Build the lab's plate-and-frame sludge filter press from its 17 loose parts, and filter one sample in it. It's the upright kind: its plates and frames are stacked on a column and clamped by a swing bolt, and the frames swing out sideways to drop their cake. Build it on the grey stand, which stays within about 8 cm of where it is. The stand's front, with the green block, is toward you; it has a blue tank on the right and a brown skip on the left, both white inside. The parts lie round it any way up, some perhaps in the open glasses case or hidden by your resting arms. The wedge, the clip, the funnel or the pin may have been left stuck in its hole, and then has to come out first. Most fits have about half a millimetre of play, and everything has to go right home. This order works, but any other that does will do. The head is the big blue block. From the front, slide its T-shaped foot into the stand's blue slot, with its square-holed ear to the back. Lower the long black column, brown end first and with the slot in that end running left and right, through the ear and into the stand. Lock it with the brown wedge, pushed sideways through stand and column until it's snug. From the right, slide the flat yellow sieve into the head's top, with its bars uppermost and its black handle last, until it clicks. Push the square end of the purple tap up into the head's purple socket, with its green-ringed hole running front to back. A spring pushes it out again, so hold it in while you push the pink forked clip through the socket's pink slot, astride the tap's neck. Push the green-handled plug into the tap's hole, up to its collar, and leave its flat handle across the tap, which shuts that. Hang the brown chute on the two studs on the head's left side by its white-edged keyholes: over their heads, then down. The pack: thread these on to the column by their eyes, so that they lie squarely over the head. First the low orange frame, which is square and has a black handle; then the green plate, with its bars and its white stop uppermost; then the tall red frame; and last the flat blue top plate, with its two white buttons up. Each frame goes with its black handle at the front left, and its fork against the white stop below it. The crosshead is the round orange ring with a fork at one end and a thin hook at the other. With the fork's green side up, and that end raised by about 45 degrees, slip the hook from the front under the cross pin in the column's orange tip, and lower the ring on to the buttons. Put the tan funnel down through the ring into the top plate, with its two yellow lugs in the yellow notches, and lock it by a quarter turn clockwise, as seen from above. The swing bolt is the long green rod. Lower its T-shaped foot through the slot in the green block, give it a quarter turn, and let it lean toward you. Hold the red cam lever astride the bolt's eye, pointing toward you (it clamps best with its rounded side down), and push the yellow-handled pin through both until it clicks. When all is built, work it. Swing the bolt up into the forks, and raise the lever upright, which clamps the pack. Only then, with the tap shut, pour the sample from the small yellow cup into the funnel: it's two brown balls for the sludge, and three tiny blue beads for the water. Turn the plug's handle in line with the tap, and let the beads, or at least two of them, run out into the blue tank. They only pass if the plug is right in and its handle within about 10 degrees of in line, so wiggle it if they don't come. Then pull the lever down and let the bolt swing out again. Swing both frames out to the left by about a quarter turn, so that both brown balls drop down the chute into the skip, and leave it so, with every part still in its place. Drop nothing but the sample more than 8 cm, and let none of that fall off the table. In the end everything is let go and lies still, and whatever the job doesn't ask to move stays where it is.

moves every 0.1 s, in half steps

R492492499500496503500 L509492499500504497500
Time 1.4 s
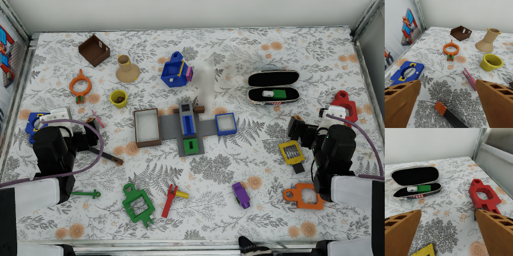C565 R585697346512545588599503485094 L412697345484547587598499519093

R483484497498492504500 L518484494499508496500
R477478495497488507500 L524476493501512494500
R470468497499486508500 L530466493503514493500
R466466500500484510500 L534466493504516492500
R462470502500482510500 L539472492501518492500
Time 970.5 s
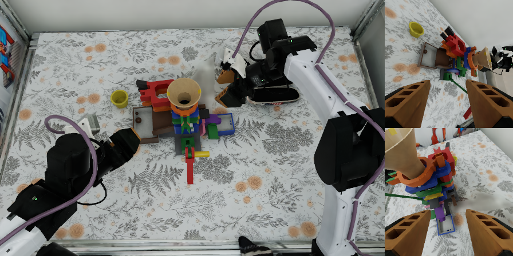C565 R515677358423564500515518597059 L460668321541554574571431512059

R606556469475524441500
R602558474478524445500
R601558477477522447500
R599556476477522447500
R596550480478522449500
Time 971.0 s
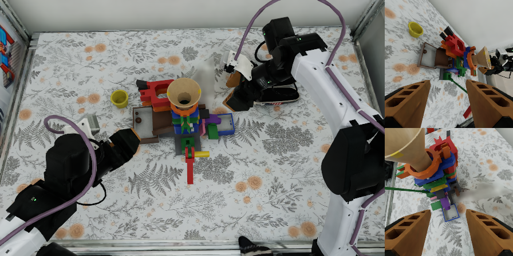C565 R521673353432573501522518596060 L460668320541554573571430511059

R593548483481522452500
R592548484482520454500
R588548486483520456500
R588550486482520454500
R588550486482520454500
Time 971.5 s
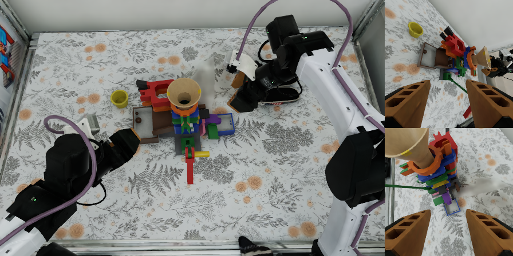C565 R524671351437578503526517595060 L460668320541554573571430511059

R584554487481518457500
R579554490482516461500
R577554494483516463500
R575556495483516463500
R575556495484514464500
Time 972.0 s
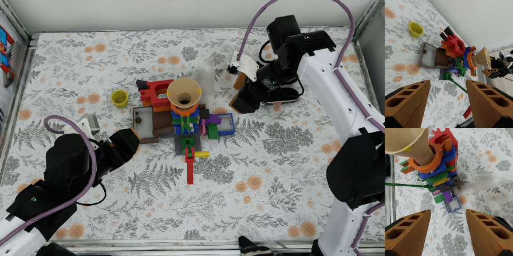C565 R525671350439579503527518595060 L460668320541554573571430511059

R575554495484514464500
R569552497486514466500
R559548500488510469500
R542542500491506474500
R528536502495504479500
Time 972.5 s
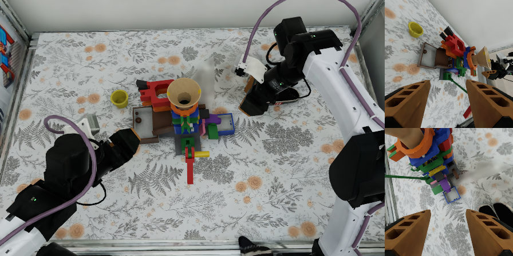C565 R531673349446584501534520592060 L460668320541554573571430511059

R520532503498502484500
R513526505499502488500
R506520505498500494500
R503508508
R499500506
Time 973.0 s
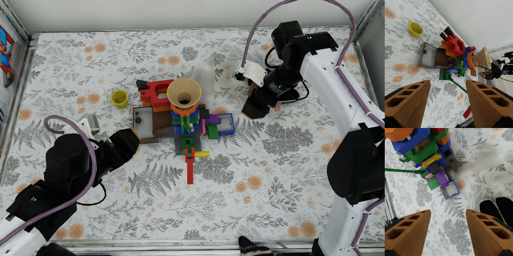C565 R534678348452588499536520591060 L460668320541554573571430511059

R496492505
R496490505
R496490505
R496490505
R498490504
R498490504
R496490505
R498490504
R498492504
R497494502
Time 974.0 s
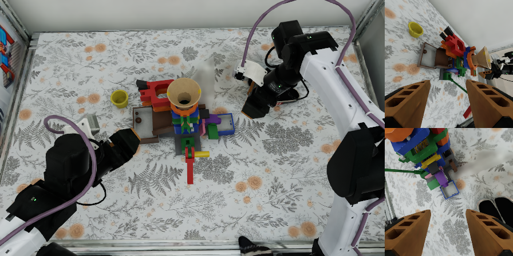C565 R534678349452588499536520591060 L460668320541554573571430511059

R498494501
R498494501
R498496501
R498496501
R498496501
R498496501
R498496501
R498496501
R498496501
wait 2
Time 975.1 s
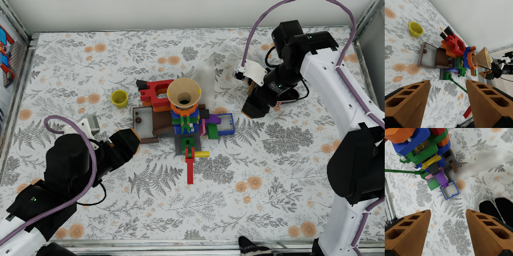C565 R534678349452588499536520591060 L460668320541554573571430511059

hold
hold
hold
hold
hold
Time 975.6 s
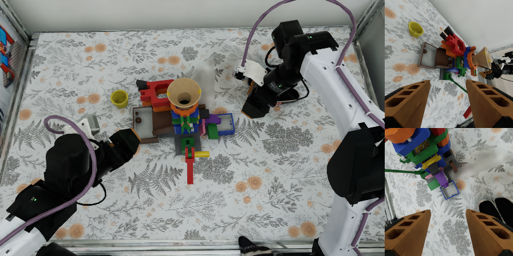C565 R534678349452588499536520591060 L460668320541554573571430511059

hold
hold
hold
hold
